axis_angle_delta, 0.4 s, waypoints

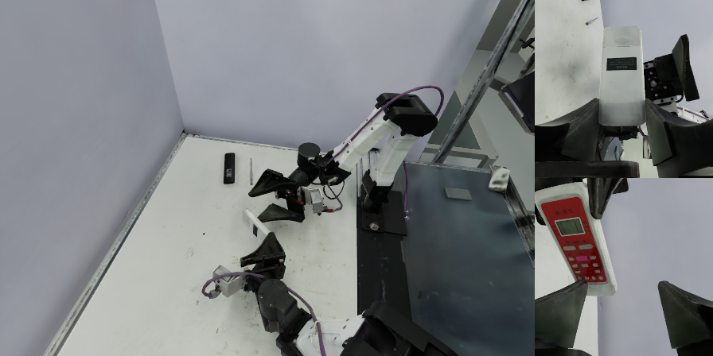R 340 -90 199, 44 90 -1, 19 -8 98, 85. L 302 -9 160, 46 -88 -8, -7 -12 99, 54. Camera 234 381 826, 12 -67 -73, -98 -19 1

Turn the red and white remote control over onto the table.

right position: 4.6 -1.0 -6.7; rotation: 0.11 0.95 -0.31 37.5; gripper: 8.5
left position: 0.2 -2.6 -4.0; rotation: 0.69 -0.71 0.15 34.0; gripper: 4.0
